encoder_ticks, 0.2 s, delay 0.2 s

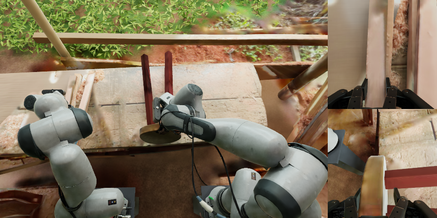R joints 75 -8 -40 -141 32 139 -79, 365 44 226, -13 44 -89, 99 3 -13, 63. L joints 7 33 24 -117 -58 155 77, 557 633 56, 34 0 -94, 0 -100 0, 37. Camera 27 31 1206, 41 -2 -91, -2 -100 1
2899,1952,1595,446,2411,3625,1144,63,2130,2424,2316,717,1384,3813,2925,37

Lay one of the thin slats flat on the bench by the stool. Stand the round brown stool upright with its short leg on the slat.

2912,1906,1586,378,2473,3738,1066,62,2130,2424,2316,717,1384,3813,2925,0
